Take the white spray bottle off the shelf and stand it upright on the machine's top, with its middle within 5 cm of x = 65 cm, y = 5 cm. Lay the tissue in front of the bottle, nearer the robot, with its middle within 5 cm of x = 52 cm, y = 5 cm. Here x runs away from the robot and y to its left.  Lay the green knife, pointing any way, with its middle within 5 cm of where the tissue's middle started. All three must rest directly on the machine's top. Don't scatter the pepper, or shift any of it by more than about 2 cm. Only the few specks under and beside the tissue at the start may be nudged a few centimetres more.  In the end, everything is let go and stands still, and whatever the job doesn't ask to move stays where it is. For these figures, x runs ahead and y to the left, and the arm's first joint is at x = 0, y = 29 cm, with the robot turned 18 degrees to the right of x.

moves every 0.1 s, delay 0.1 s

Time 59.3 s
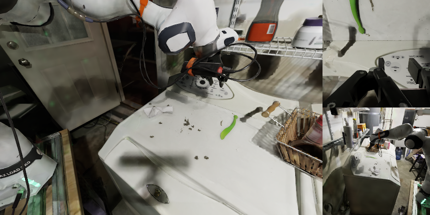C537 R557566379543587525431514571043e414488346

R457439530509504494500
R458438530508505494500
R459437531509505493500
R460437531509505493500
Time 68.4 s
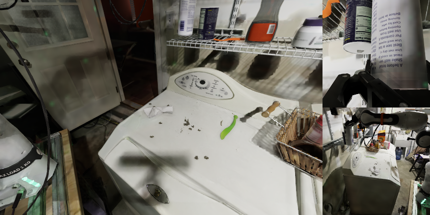C537 R535488446563560549439500579075e399480350

R491501487499504500490
R482501474499508500490
R481501473500508500490
R474500467501510500490
R470501463501511500490
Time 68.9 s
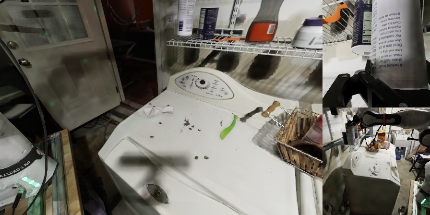C537 R533487441566561544444502583075e396477347

R467503458501513500490
R472505469502509500490
R473513470503510500490
R474522470503513500490
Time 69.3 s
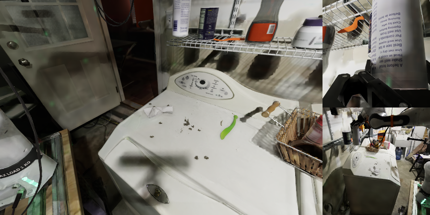C537 R526487430571562534454503589075e388471338

R475526470503514499490
R479535477503515499490
R483542482503514500490
R487546487503515500490
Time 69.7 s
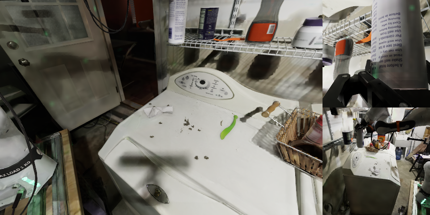C537 R521494421576561523469503595075e384469331

R490549492502514500490
R493549495502514500490
R496548496502514499490
R499533498501511499490
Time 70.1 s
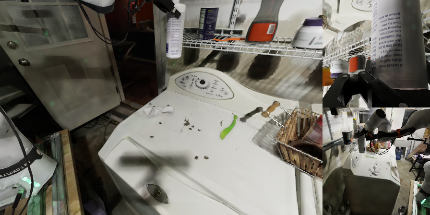C537 R519509418578562512483501599075e383468330

R502534498501511498490
R503536498500512498490
R504542498500514498490
R504533500500510498490
